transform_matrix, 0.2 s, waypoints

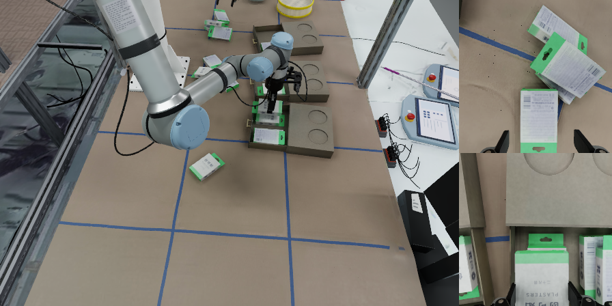R 530 -258 75, -2 0 -100, -7 -100 0, 72. L 276 513 89, -24 -9 -97, -92 -30 26, 87. Camera 410 -1151 985, -3 57 -82, 100 6 0
right matrix: 0.998 -0.068 -0.020 0.530 -0.067 -0.998 0.001 -0.258 -0.020 0.000 -1.000 0.075; gripper: 0.072
left matrix: 0.310 -0.919 -0.244 0.276 -0.951 -0.296 -0.091 0.513 0.011 0.260 -0.966 0.089; gripper: 0.087

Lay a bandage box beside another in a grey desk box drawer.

right matrix: 0.998 -0.068 -0.017 0.540 -0.067 -0.998 0.003 -0.257 -0.018 -0.002 -1.000 0.070
left matrix: 0.305 -0.920 -0.247 0.271 -0.952 -0.291 -0.093 0.513 0.013 0.263 -0.965 0.079
